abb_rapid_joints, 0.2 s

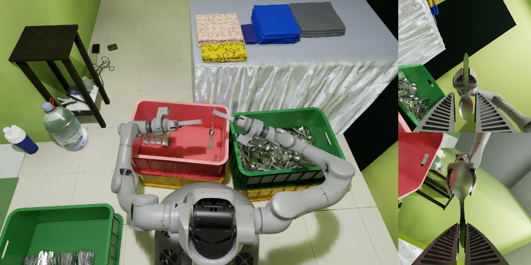R joints 42 -72 -119 -106 -51 8 -47, 545 -23 508, 34 93 13, -55 8 83, 12. L joints 21 35 8 -77 -54 69 -78, 513 61 471, 5 -99 16, -57 10 82, 39. Camera -197 41 1481, 54 1 -84, 3 -100 1
T_ROB_R: MoveAbsJ [41.8,-72.3,-118.7,-106.3,-50.6,7.7,-47.1], vmax, fine, tool0;
T_ROB_R: g_MoveTo 11.8;
T_ROB_L: MoveAbsJ [20.9,34.8,7.5,-76.9,-54.3,68.8,-78.4], vmax, fine, tool0;
T_ROB_L: g_MoveTo 38.7;

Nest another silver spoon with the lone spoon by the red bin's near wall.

T_ROB_R: MoveAbsJ [41.7,-72.2,-118.7,-106.2,-50.5,7.9,-47.2], vmax, fine, tool0;
T_ROB_R: g_MoveTo 8.2;
T_ROB_L: MoveAbsJ [20.9,34.8,7.3,-77.0,-54.5,68.7,-78.2], vmax, fine, tool0;
T_ROB_L: g_MoveTo 38.5;
